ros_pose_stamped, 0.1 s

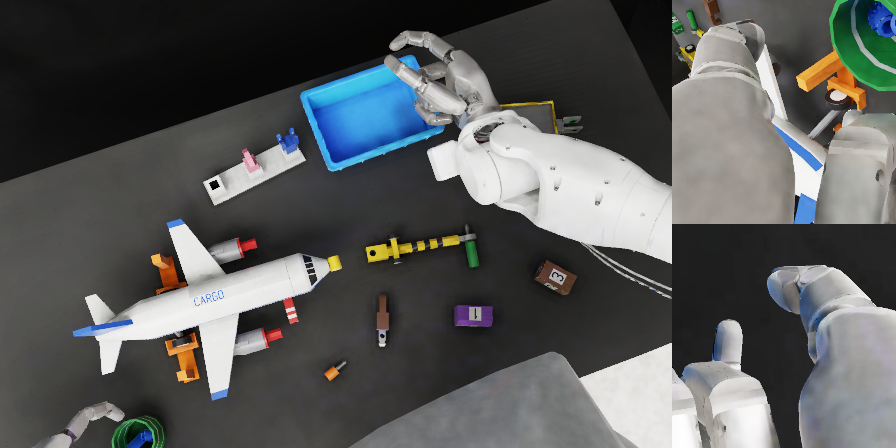R 606 -152 196, 63 78 7, -66 49 57, 29, tips -42 -81 195, -39 -117 195, -19 -80 96, 0 -82 92, 20 -88 81. L 243 369 101, -18 -70 -69, 86 23 -46, 70, tips -52 62 200, -51 143 200, -17 78 100, 1 80 93, 21 83 84. Camera 256 60 998, 19 -7 -98, -35 -94 0
right_pose: {position: {x: 0.6059, y: -0.1520, z: 0.1957}, orientation: {x: -0.097, y: 0.675, z: 0.498, w: 0.536}}
right_gripper: {position: 0.0291}
right_thumb: {thumb_x: -0.0420, thumb_y: -0.0805, thumb_z: 0.1954}
right_index: {index_x: -0.0391, index_y: -0.1167, index_z: 0.1954}
right_middle: {middle_x: -0.0192, middle_y: -0.0798, middle_z: 0.0963}
right_ring: {ring_x: 0.0002, ring_y: -0.0821, ring_z: 0.0924}
right_little: {little_x: 0.0200, little_y: -0.0875, little_z: 0.0808}
left_pose: {position: {x: 0.2426, y: 0.3687, z: 0.1011}, orientation: {x: 0.495, y: 0.776, z: -0.372, w: 0.120}}
left_gripper: {position: 0.0696}
left_thumb: {thumb_x: -0.0516, thumb_y: 0.0623, thumb_z: 0.1999}
left_index: {index_x: -0.0512, index_y: 0.1426, index_z: 0.1997}
left_middle: {middle_x: -0.0167, middle_y: 0.0784, middle_z: 0.1002}
left_ring: {ring_x: 0.0011, ring_y: 0.0797, ring_z: 0.0928}
left_little: {little_x: 0.0208, little_y: 0.0825, little_z: 0.0844}

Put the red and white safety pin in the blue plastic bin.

right_gripper: {position: 0.0302}
left_pose: {position: {x: 0.2520, y: 0.3574, z: 0.1083}, orientation: {x: 0.517, y: 0.766, z: -0.359, w: 0.128}}
left_gripper: {position: 0.0727}
left_thumb: {thumb_x: -0.0512, thumb_y: 0.0632, thumb_z: 0.1999}
left_index: {index_x: -0.0511, index_y: 0.1424, index_z: 0.1997}
